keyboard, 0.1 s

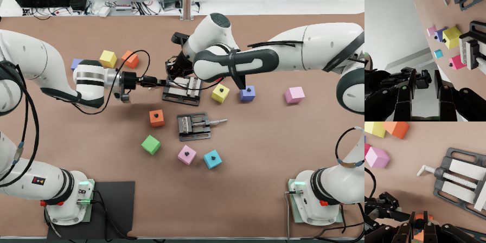R -55 835 528, -48 88 -2, 87 48 13, 15. L -94 842 503, 98 17 1, -17 92 34, 31. Camera 1035, -1 93 36, 100 1 0

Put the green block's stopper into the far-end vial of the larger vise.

R> d1 s1 L> d5 f1 w1 k1 x1
